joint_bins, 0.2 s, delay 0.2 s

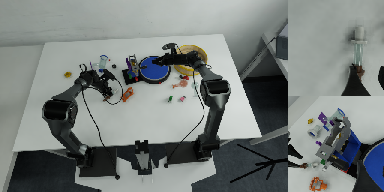R joints 2 117 -84 76 53 -73, 477 -95 163, 37 80 -47, 66 -58 -48, 27. L joints -10 101 -64 -14 46 44, 347 191 64, 15 -20 -97, -73 -68 3, 32. Camera -144 -4 924, 46 -1 -89, -6 -100 -1

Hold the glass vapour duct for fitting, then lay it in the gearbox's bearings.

127 129 126 127 129 107 72 128 128 128 128 127 128 83
